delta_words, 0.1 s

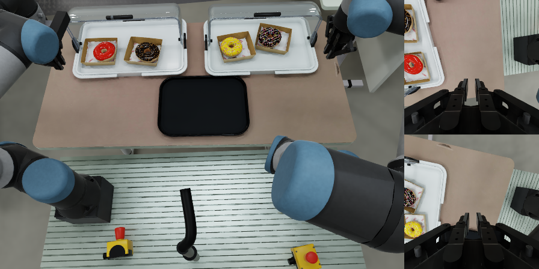R 360 660 566, -1 100 2, 23 2 -97, 14. L -439 679 551, -2 100 -1, -13 -1 -99, 14. Camera 975, -2 91 42, 100 2 0

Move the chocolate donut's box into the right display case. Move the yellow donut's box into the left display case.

R right 0 close 1 L right 17 down 22 away 33 tipaway 3 close 1
